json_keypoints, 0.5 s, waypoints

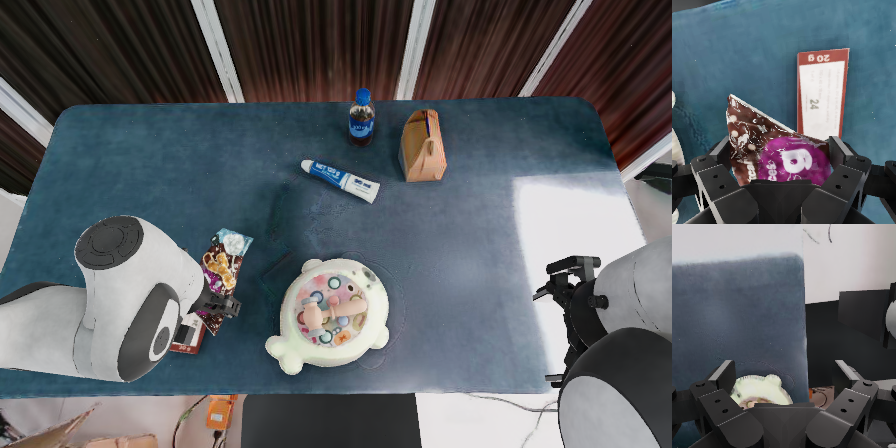R 335 -251 310, 0 1 -100, -100 3 0, 85. L 401 247 73, 0 0 -100, 17 99 0, 80. Camera 263 -7 767, 42 3 -91, 4 -100 -1
{"right": {"points": [335.4, -251.6, 429.8, 387.5, -252.2, 309.7, 282.5, -249.4, 310.0]}, "left": {"points": [401.7, 246.9, 193.3, 409.9, 296.5, 73.4, 392.8, 197.9, 73.2]}}

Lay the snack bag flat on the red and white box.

{"left": {"points": [362.1, 277.8, 188.9, 369.7, 327.6, 69.0, 353.6, 228.9, 68.8]}}
